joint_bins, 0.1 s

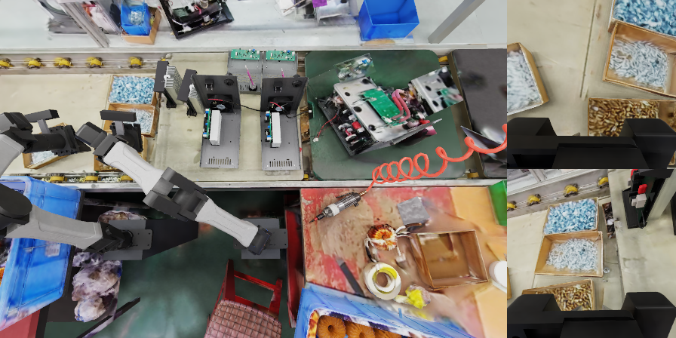R joints 57 142 127 -41 28 53, 360 225 120, 66 17 -73, 1 -98 -22, 32. L joints 34 109 74 -35 16 21, 337 440 97, 43 -4 -90, 14 -98 11, 31. Camera 82 -227 853, 23 0 -97, -1 -100 0

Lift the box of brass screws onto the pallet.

128 127 127 129 127 128 109 128 128 129 127 128 128 111
